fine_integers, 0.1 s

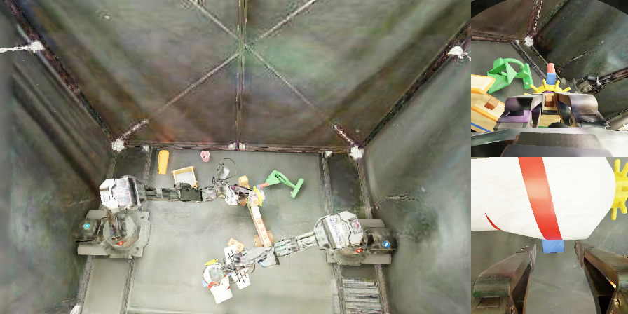R -142 16 53, -13 28 -95, 91 41 -1, 40. L 153 -59 162, 19 -97 -18, -65 -26 72, 12. Camera -219 11 1244, 44 0 -90, 3 -100 2
-14202,1610,5333,-15508,-24057,-2394,4017,15330,-5854,16173,17313,-4983,6902,1224

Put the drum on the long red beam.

-14203,1455,4240,-15563,-24217,-2245,4086,15332,-5854,16175,17313,-4980,6908,0
